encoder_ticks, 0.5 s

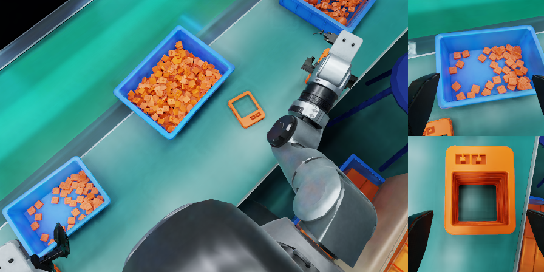R joints -47 -24 -83 19 -25 68 2, 166 -480 70, 13 -55 -83, -97 -23 0, 82. L joints -21 14 21 -38 39 76 -69, 290 219 153, 77 -19 -61, -22 -97 3, 82. Camera 92 -10 776, 21 -20 -96, -68 -74 0
1515,1776,1098,2262,1760,2827,2070,82,1807,2209,2292,1621,2491,2916,1268,82

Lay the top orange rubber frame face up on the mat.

1520,1780,1095,2263,1765,2824,2069,53,1807,2209,2292,1621,2491,2916,1268,82
